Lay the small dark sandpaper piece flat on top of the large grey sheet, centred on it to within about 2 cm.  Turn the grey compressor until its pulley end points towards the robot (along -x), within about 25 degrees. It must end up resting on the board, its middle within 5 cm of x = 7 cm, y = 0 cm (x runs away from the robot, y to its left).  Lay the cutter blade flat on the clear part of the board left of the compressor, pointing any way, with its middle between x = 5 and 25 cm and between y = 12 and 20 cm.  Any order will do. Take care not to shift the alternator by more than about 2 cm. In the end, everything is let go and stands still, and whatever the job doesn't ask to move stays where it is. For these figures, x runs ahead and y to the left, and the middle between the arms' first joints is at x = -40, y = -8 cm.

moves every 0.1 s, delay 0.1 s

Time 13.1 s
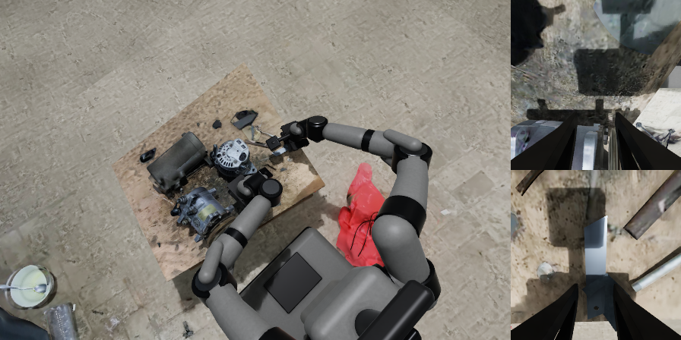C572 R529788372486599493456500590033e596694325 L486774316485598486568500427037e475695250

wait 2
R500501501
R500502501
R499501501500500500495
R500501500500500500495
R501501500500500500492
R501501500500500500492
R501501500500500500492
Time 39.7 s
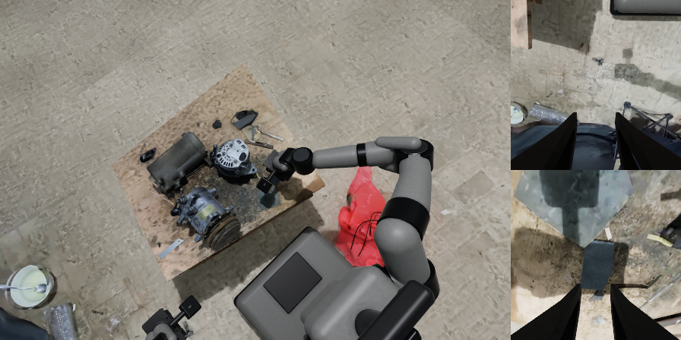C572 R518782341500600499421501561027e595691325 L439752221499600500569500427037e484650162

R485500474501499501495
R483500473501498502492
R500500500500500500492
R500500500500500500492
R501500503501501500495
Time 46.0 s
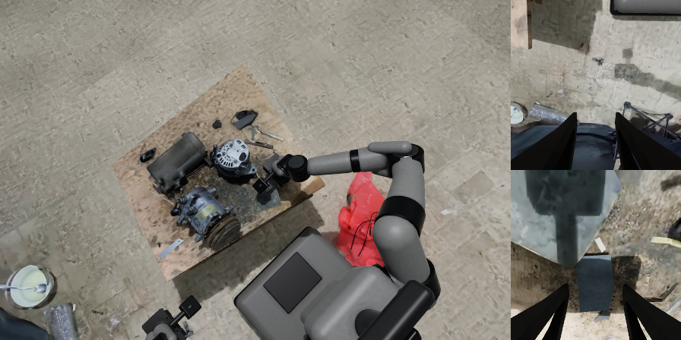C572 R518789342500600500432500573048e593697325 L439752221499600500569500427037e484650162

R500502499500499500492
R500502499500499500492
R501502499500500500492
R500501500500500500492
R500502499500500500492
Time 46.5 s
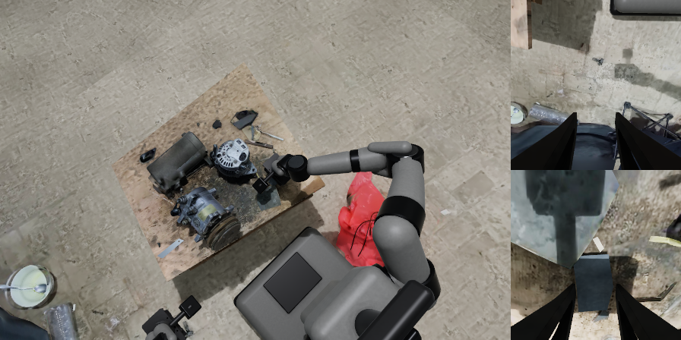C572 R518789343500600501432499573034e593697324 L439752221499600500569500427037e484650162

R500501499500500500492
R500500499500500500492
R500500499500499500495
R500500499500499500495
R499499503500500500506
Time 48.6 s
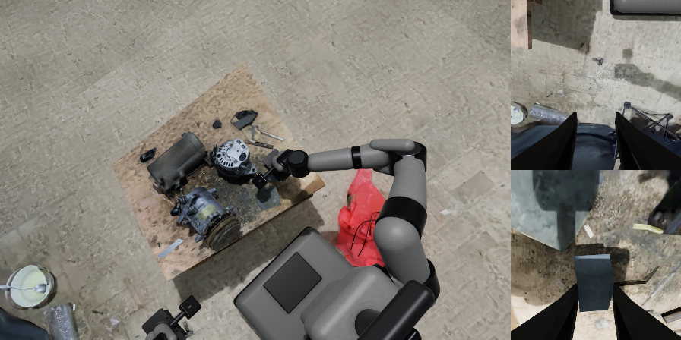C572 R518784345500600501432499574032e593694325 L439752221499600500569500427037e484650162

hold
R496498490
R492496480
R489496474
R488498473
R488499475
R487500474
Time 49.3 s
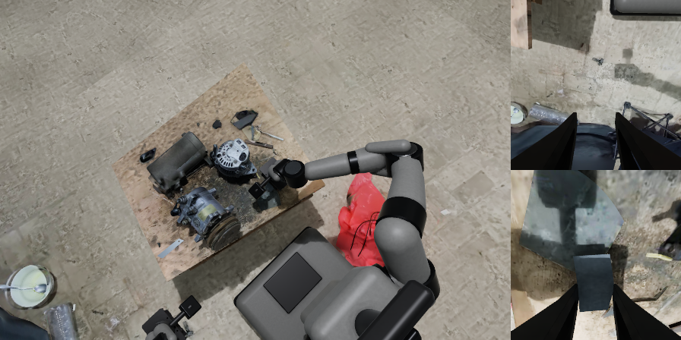C572 R514783334501600500433501574032e591696325 L439752221499600500569500427037e484650162

R486501474
R486501475
R490504485
R494508494
R498509501
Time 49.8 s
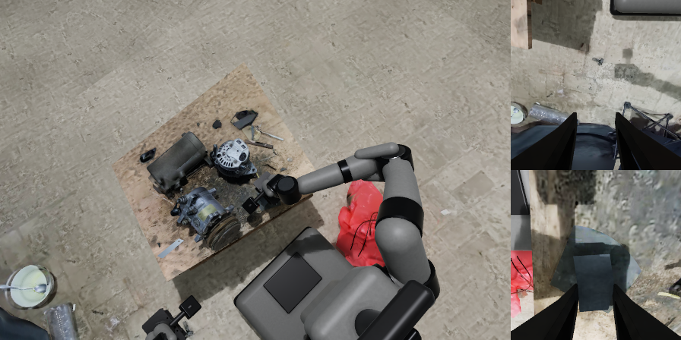C572 R509784324500600500432500573032e587699325 L439752221499600500569500427037e484650162

R500509500
R500506501500500500514
R499504501500499500513
R500503501500499500509
R499503501
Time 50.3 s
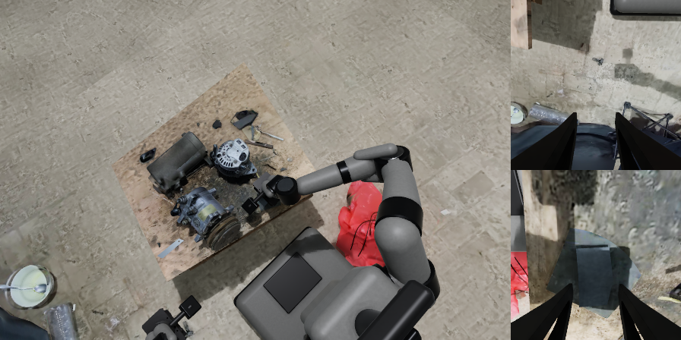C572 R510785324500600500432500573044e587700324 L439752221499600500569500427037e484650162

R499502501
R499502501
R500492500
R501483499
R511469497500500500513
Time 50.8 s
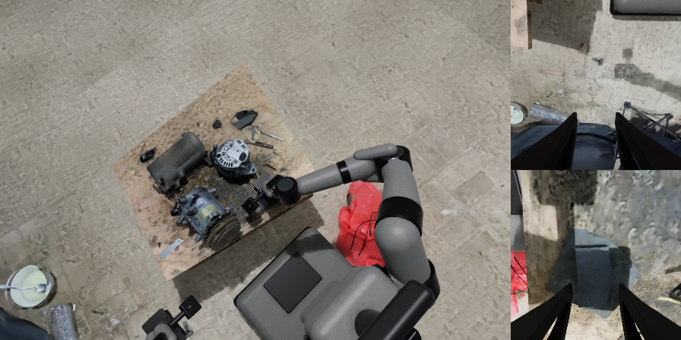C572 R510784324500600500432500573044e589697324 L439752221499600500569500427037e484650162

R520460496500501500513
R529458496500501499521
R533459496501501499515
R521474498501501499508
R509491501
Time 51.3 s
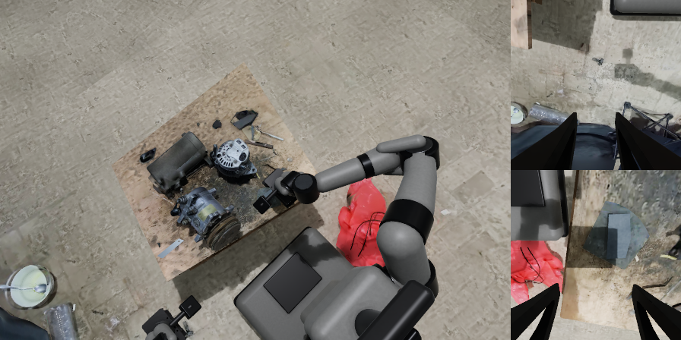C572 R520765322499600501431499573070e597685324 L439752221499600500569500427037e484650162

R503500500
R503501499
R502501499
R502501499
hold
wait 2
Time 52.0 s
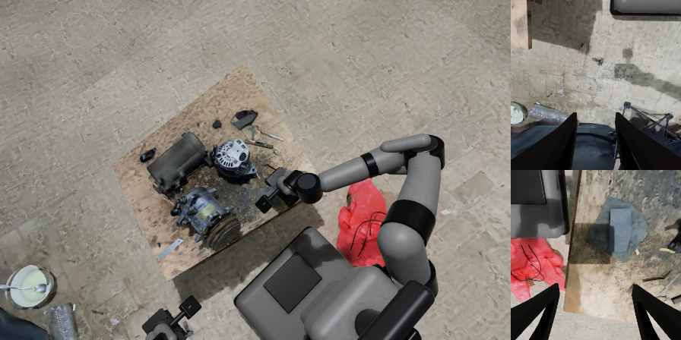C572 R520764322500600501432499573070e599683324 L439752221499600500569500427037e484650162

hold
hold
hold
hold
hold
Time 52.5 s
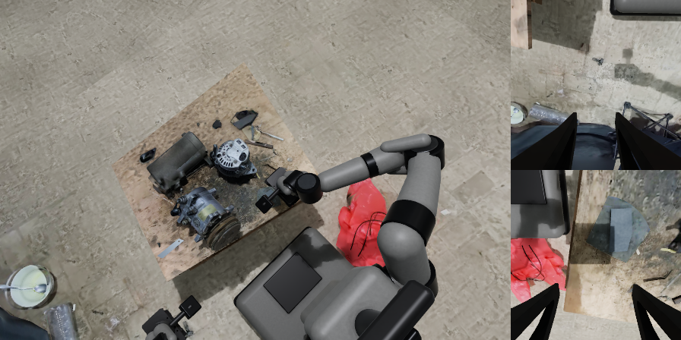C572 R520764322500600501432499573070e599683324 L439752221499600500569500427037e484650162

hold
hold
hold
hold
hold
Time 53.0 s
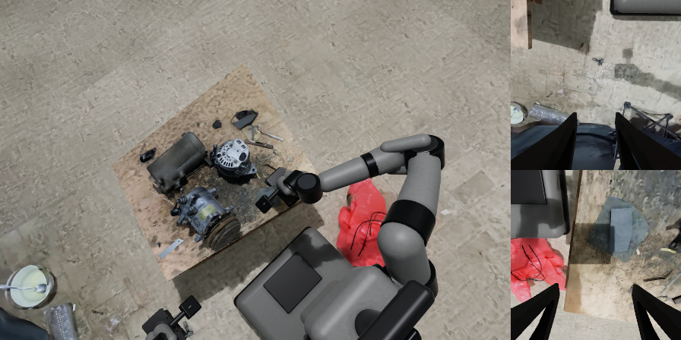C572 R520765322500600501432499573070e599683324 L439752221499600500569500427037e484650162

done
